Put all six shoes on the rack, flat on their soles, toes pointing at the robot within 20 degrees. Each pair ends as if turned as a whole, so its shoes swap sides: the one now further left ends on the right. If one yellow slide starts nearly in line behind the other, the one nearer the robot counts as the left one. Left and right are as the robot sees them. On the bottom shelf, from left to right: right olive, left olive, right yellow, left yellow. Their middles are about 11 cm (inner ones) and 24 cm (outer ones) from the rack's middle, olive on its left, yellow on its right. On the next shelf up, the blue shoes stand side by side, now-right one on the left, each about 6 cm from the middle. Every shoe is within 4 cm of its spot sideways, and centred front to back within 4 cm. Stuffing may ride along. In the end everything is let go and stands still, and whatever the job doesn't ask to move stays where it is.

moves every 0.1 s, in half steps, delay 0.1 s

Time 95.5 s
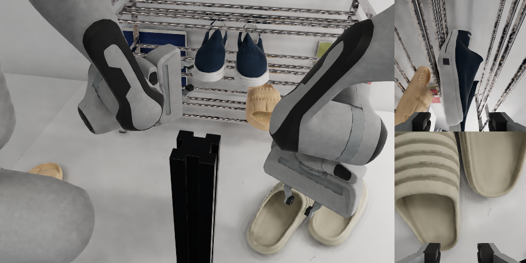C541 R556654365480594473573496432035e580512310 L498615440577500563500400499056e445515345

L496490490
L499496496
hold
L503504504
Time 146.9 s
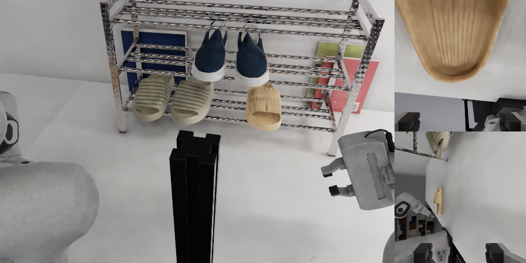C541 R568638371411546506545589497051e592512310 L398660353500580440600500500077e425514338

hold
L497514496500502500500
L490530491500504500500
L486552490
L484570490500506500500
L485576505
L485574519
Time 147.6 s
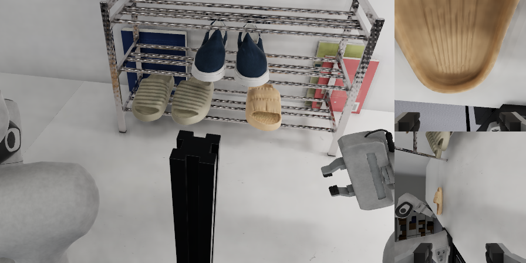C541 R568638371411546506545589497051e592512310 L397666352500580440600499499077e424517345

L488556538
L493538556
L497524557
L501514553
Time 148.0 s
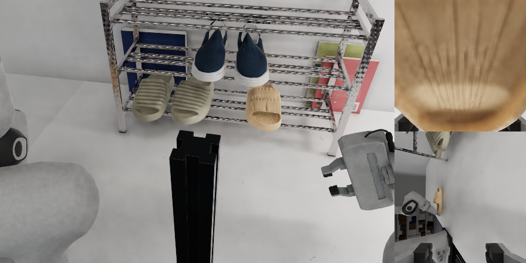C541 R568638371411546506545589497051e592512310 L396673358498579439600500497077e422522356

L502506534
L503502518
L504500510
L505500507
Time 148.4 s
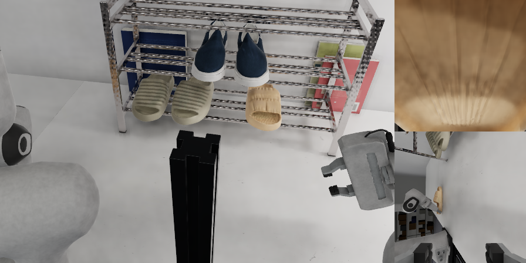C541 R568638371411546506545589497051e592512310 L395674361498580439600500496078e422523359

L505500507
L505500507
L505500505
L503500504
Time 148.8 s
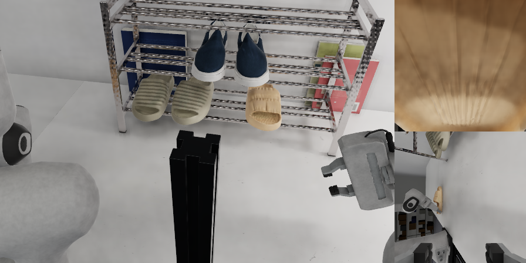C541 R568638371411546506545589497051e592512310 L396674362499580440600500498078e422523359

L502500502500500500460
L500500500500500500460
L500500500500500500460
L500500498500500500460
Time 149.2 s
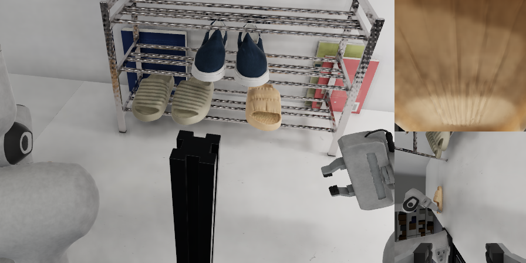C541 R568638371411546506545589497051e592512310 L396674362499580440600500497077e423523359

L500500498500500500460
L498468490
L499436482
L521424490500512500490
L541420505504524499490
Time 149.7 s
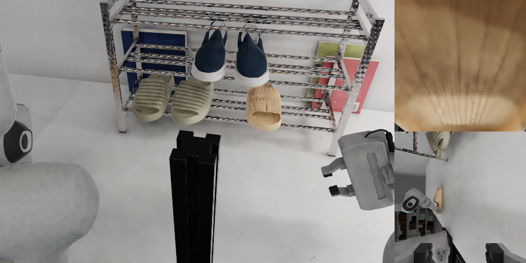C541 R568638371411546506545589497051e592512310 L396671361499578437600499497077e424522356

L567430515506536501490
L582442517506542501490
L590456515506546501490
L586464514507546503490
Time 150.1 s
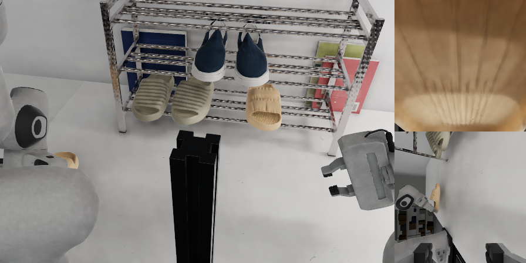C541 R568638371411546506545589497051e592512310 L406664366489578439598497479077e430517349

L581466513507546503490
L577468513507544505490
L573466514507544505490
L572466516507544505490
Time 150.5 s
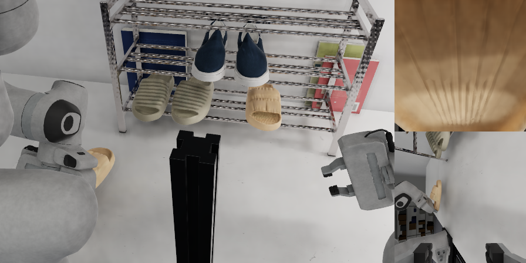C541 R568638371411546506545589497051e592512310 L420662370477579443590496457077e436515346

L572464516507546505490
L570464519507546505490
L568464521507546505490
L565464524509546505490
